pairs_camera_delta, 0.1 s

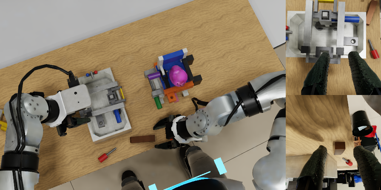R 39 106 899, -57 27 78, 8 96 -27, 38. L -140 43 825, 46 6 89, 33 92 -23, 25. Camera 951, 0 -26 -97

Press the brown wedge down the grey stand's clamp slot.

R: position x=-2 y=+2 z=+6 rotation rx=+0.3 ry=+0.1 rz=+0.2 grip=-1 | L: position x=+0 y=+0 z=+0 rotation rx=+0.1 ry=+0.0 rz=+0.0 grip=+1
